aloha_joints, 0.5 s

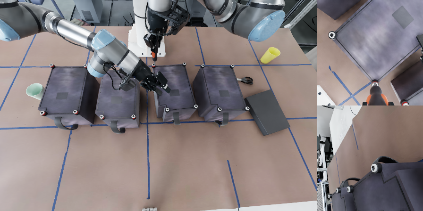R joints 30 -48 80 -26 99 108, 512 74 191, 36 72 -59, -26 -53 -80, 56. L joints -30 -143 -115 -56 -114 -121, 348 42 291, -4 -4 -100, 79 -62 -1, 33. Camera 807 9 705, -40 7 -91, 6 100 5
[-0.530, -2.488, -2.005, -0.986, -1.988, -2.116, 0.37, 0.529, -0.843, 1.390, -0.462, 1.723, 1.886, 0.63]

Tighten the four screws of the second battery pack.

[-0.522, -2.486, -2.011, -0.994, -1.985, -2.152, 0.11, 0.528, -0.843, 1.387, -0.469, 1.724, 1.885, 0.64]
